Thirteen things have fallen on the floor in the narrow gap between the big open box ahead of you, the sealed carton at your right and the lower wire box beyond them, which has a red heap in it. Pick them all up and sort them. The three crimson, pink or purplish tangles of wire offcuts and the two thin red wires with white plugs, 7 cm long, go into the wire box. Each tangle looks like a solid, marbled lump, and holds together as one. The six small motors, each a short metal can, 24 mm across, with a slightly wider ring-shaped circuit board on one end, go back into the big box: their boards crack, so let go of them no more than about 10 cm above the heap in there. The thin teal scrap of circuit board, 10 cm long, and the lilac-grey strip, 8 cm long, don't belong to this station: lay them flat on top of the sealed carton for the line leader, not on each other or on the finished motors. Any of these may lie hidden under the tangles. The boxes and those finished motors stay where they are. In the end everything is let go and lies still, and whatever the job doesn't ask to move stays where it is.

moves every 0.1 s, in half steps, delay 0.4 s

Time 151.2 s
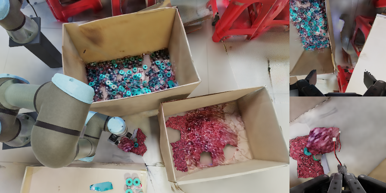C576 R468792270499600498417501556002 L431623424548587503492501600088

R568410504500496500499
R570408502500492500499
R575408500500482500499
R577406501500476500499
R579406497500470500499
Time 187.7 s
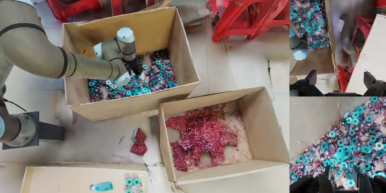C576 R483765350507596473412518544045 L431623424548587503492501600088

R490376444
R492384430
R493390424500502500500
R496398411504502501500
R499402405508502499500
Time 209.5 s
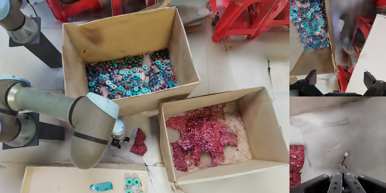C576 R459822259494598482405500531002 L431623424548587503492501600088

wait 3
R502476500
R504452501
R514414502
R523394505
R539382508500498500499
R547384509502494500499
R555392508502488502499
R556394506502484502499
R562402505501480504499
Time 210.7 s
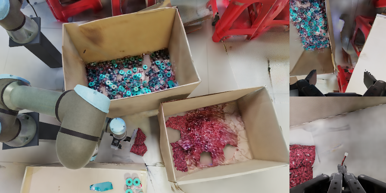C576 R462806259494598482405500531002 L431623424548587503492501600088

R563404501501478504499
R569408500501476504499
R569408498501476504499
R574406494501476504499
R574406492501474504499
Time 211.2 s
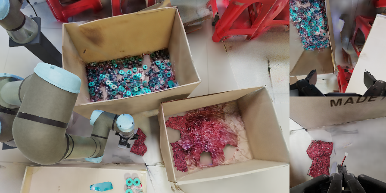C576 R475782260494598482402497521002 L431623424548587503492501600088

R577406487501474504499
R579406485501472504499
R582404479503472505499
R582404475505472505499
R583404467510472503499
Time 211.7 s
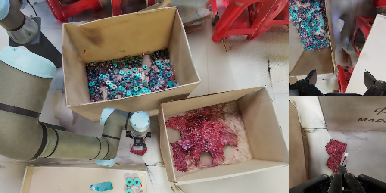C576 R491761259493598482400494502002 L431623424548587503492501600088

R582406461516474502499
R581408455518474501499
R579408453520476499499
R574412448516478498499
R568418445516482498499
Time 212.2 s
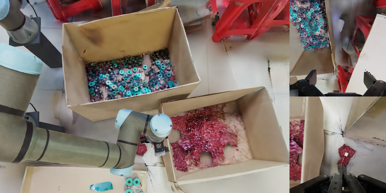C576 R509739254494599485402491480002 L431623424548587503492501600088

R542454463510490499499
R516484484504496501499
R498506500
R498506498
R500504500
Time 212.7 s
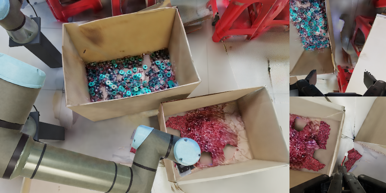C576 R526718243496600498407496463002 L431623424548587503492501600088

R500504500
hold
hold
hold
hold
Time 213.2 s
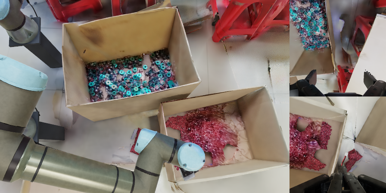C576 R527717242496600499408496462002 L431623424548587503492501600088

hold
R508506501
R534524505
R567552512
R600584520500500498499
R621614531501500496499
R635644545
R633668559501500496499
R623686572499500496499
R604698579499498496499
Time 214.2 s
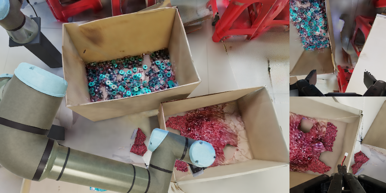C576 R540728244496600499408496462002 L431623424548587503492501600088

R583700584501498496499
R559694585501500496499
R537678584
R520650574501500496499
R508616556
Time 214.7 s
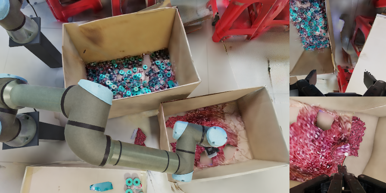C576 R568768258500600498408499461002 L431623424548587503492501600088

R501574536
R502532516
R499508506
hold
hold
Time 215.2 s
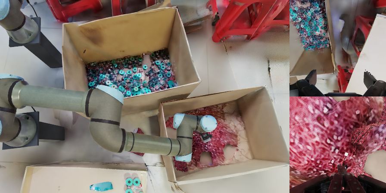C576 R575803274502600499408502461002 L431623424548587503492501600088

R502496500
R502496500
hold
R502496500
hold
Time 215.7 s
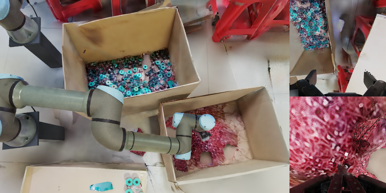C576 R574806276502600499408501461002 L431623424548587503492501600088

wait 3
R500500500500500500524
R500500500500500500524
R500500500500500500523
R500500500500500500510
hold
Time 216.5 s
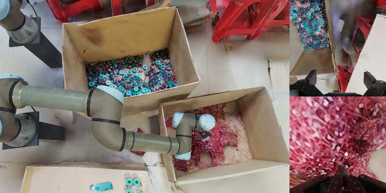C576 R575805276502600499408502461002 L431623424548587503492501600088

hold
hold
hold
hold
hold
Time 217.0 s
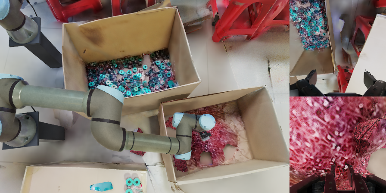C576 R575805276502600499408502461026 L431623424548587503492501600088

hold
R500478500
R500456498
R497418493
R495394489
R484380482500506500540
R481380475498510500540
R466388469496518501540
R463390464494520501540
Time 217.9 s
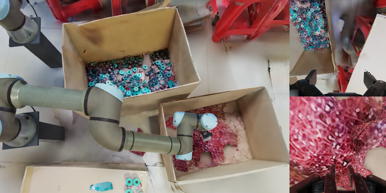C576 R574796276502600499408501461026 L431623424548587503492501600088

R451400463494522501534
R446406464494522501521
R436414465492524503507
R434416466492524503500
R428422470492524501500
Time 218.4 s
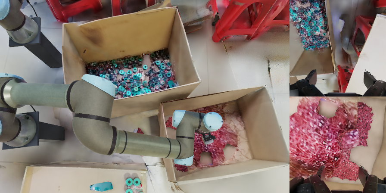C576 R568770270501600496404500471074 L431623424548587503492501600088

R423422471492526501500
R417424472490526501500
R413422472490526501500
R407424475490526499500
R404424476490528499500
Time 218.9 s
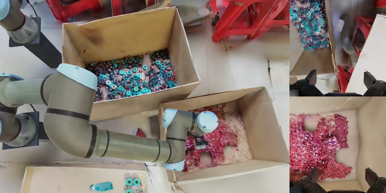C576 R553751263499600490401497489088 L431623424548587503492501600088

R402426480490526499500
R400426482490524501500
R397430483492522499500
R397430485492520499500
R435456489494512499500
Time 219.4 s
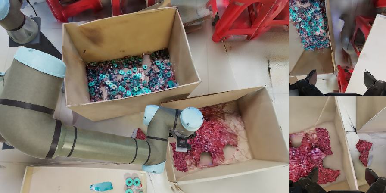C576 R532733258496599483401498510088 L431623424548587503492501600088

R473480494496506499500
hold
hold
hold
hold
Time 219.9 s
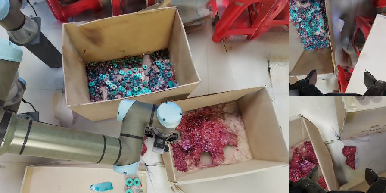C576 R513719256494597478403499524088 L431623424548587503492501600088

R496518501
R483562506502500502500
R460620514501500504500
R432666523501500506500
R409686530499500508500
R393684531499502508500
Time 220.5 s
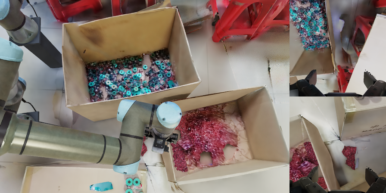C576 R512721255494597478403500525088 L431623424548587503492501600088

R389662531499502508500
R399624526
R431578518
R467534507
R492510501
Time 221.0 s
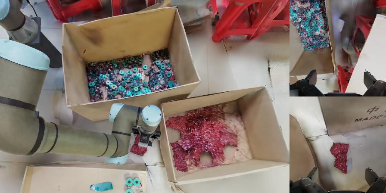C576 R495757261489597478403495525088 L431623424548587503492501600088

hold
hold
hold
R507520497
R525566491
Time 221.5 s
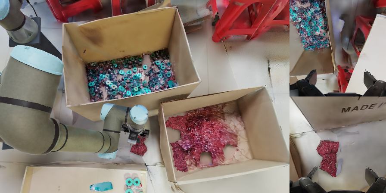C576 R484770264488597478404494525088 L431623424548587503492501600088

R545626482499500496500
R552676477499500492500
R540694477497500492500
R523678481499500492500
R508624489
R501558494
R502514500
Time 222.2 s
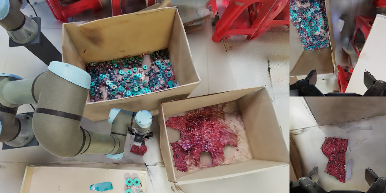C576 R491793261491597477403497526088 L431623424548587503492501600088

hold
hold
hold
R498512498
R494524497498500498500
